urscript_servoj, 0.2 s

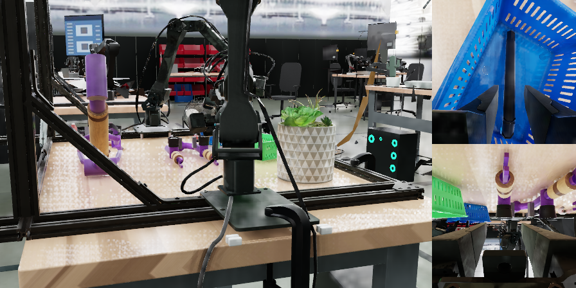R joints -20 91 30 30 -20 -11, 77 -79 86, -5 86 -51, -100 -5 0, 40. L joints 62 108 64 -54 29 75, 210 246 48, -35 -37 -86, -93 25 27, 22. Camera -283 -1223 269, 30 94 -17, 95 -30 0
servoj([-0.3490, 1.5853, 0.5191, 0.5286, -0.3439, -0.1967]) # right
rq_move(127) # right
servoj([1.0746, 1.8901, 1.1100, -0.9453, 0.5140, 1.3100]) # left
rq_move(185) # left

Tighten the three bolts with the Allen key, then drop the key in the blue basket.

rq_move(126) # right
servoj([1.0789, 1.8869, 1.1163, -0.9532, 0.5165, 1.3130]) # left
